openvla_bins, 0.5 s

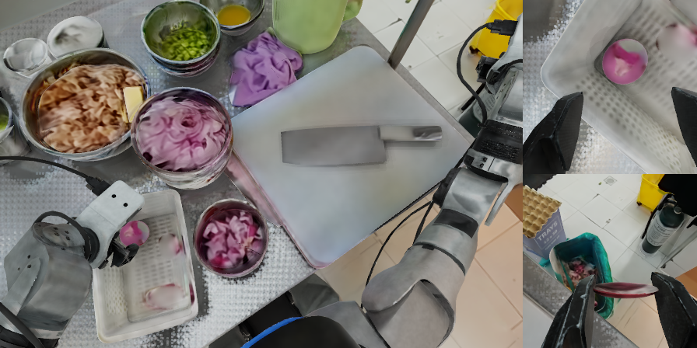R 417 -195 592, 33 -47 82, 93 28 -22, 37. L -228 100 521, -1 9 100, 80 60 -5, 60. Camera 618, 0 -37 -93

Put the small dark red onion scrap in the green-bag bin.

127 97 133 178 139 133 96 127 133 166 128 128 128 188
